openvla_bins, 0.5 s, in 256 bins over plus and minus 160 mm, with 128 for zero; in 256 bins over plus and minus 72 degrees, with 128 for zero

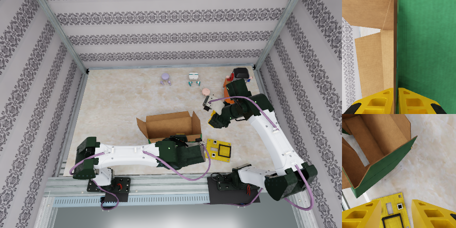R 177 19 805, -46 23 86, 44 -78 45, 30. L 45 106 807, 17 -32 93, 9 95 31, 3. Camera 956, -1 -49 -87

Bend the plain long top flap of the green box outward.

128 128 128 128 128 128 83 119 158 125 104 130 127 0
